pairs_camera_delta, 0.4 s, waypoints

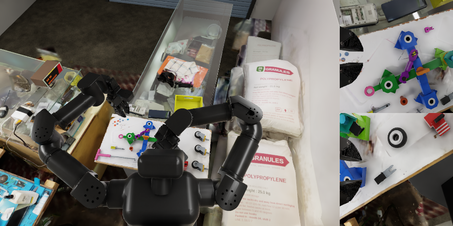R -76 212 1047, -30 49 82, -65 52 -55, 33. L -253 2 1137, 20 63 75, -50 72 -48, 20. Camera 1091, 3 -55 -84

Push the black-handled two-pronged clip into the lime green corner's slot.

R: position x=-10 y=+35 z=+13 rotation rx=+9.1 ry=-15.8 rz=-20.4 grip=+1 | L: position x=+0 y=+0 z=+0 rotation rx=+0.0 ry=+0.0 rz=-0.1 grip=+1
